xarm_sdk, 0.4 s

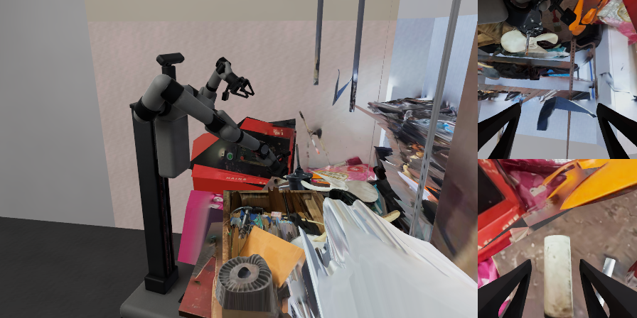R 453 274 34, 32 55 -77, 86 -52 -2, 56. L 274 253 450, 79 -1 -61, -1 100 -3, 89. Camera 831 -1383 745, -33 88 -34, 94 35 0
right.set_servo_cartesian([453.1, 274.1, 34.3, -178.8, -39.6, 58.2])
right.set_gripper_position(524)
left.set_servo_cartesian([274.1, 252.7, 450.3, -177.3, 52.4, -177.1])
left.set_gripper_position(845)

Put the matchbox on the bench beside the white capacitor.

right.set_servo_cartesian([442.6, 255.5, 93.7, -180.6, -37.7, 63.0])
right.set_gripper_position(534)
left.set_gripper_position(844)
